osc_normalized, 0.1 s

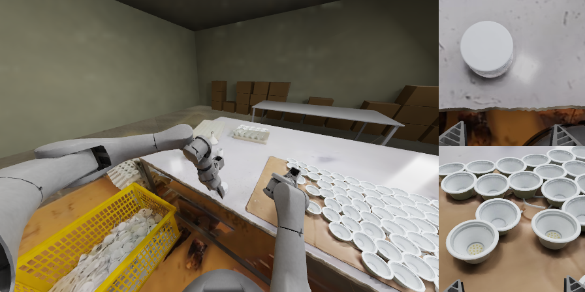R 525 -387 104, 51 -61 -60, -77 -64 0, 83. L 486 39 110, 24 -17 -96, -59 -81 -1, 73. Base. Camera 45 24 646, 87 0 -50, 0 -100 0

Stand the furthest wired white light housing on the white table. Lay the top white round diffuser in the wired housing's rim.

[0.000, 0.000, 0.000, 0.000, 0.000, 0.000, -0.40, 0.000, 0.000, 0.000, 0.000, 0.000, 0.000, -0.21, 0.030, -0.006, 0.006]
